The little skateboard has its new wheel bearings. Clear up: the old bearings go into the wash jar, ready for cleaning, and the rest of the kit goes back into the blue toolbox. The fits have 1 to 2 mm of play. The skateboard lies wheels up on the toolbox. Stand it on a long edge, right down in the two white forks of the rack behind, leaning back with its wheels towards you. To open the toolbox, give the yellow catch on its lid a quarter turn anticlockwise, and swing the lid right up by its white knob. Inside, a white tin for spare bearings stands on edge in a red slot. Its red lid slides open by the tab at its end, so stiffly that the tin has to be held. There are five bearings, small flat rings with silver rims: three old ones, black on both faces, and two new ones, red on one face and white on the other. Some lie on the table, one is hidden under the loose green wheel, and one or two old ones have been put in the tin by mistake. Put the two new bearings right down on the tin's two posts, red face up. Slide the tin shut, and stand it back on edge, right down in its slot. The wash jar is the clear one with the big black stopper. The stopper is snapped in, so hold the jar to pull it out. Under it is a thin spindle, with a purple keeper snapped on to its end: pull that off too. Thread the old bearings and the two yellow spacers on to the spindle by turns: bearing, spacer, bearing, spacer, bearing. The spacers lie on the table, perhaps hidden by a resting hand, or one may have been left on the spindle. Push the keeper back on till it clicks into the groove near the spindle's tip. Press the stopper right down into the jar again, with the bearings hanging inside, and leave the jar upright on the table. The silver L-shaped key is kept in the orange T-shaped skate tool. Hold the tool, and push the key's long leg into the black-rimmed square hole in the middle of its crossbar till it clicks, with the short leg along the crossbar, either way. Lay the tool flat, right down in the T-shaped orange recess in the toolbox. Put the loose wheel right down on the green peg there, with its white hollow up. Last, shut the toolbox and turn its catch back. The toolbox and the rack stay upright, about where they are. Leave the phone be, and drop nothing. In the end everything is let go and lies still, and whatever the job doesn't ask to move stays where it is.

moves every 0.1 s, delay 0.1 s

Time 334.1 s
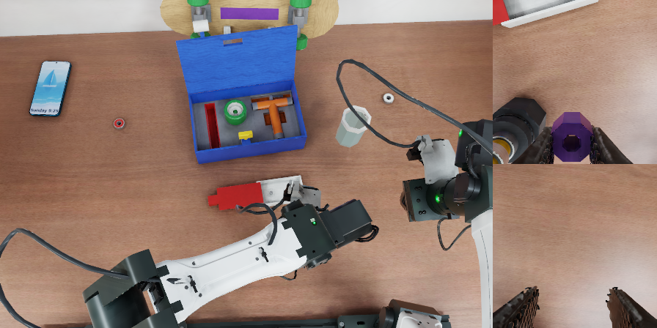C569 R575682302497596527599499513045 L520698289501597522598504481023

L497458498500528495490
L496459497501528494490
L494463495501528495490
L491468494501528496490
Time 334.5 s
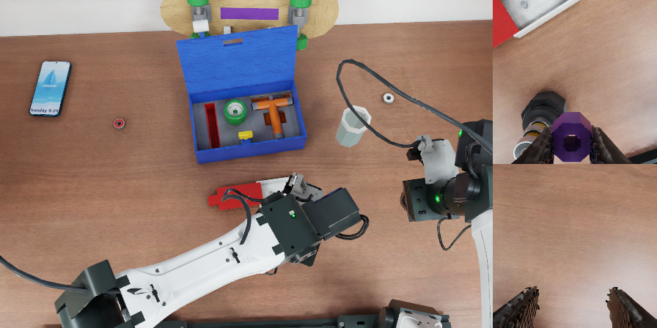C569 R575682302497596527599499513045 L517689288508598520590502457023

L489475492501528496490
L487479490501528497490
L484484487500529498490
L484486487501528498490
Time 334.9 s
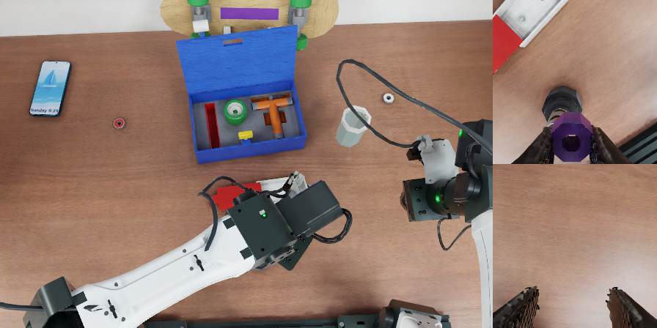C569 R575682302497596527599499513045 L512683287514597519576502435023

L489489490500521498490
L491492490500519497490
L491496490500517497490
L493496491500513497490
